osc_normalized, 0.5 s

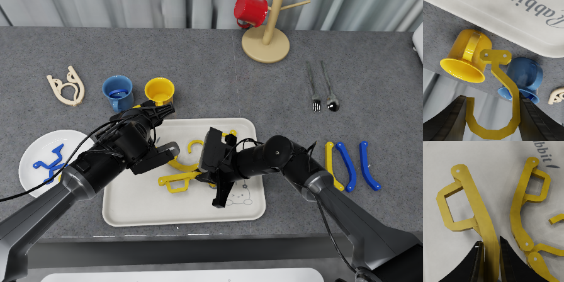R 274 -46 67, 14 66 -74, 97 -24 -3, 12. L 392 90 135, 71 2 -70, -28 92 -26, 46. Camera 12 -16 745, 45 -7 -89, -5 -100 6

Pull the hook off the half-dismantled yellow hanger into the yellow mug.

[0.000, 0.000, 0.000, 0.000, 0.000, 0.000, 1.00, 0.095, 0.008, 0.028, 0.186, -0.075, -0.057, 0.97]
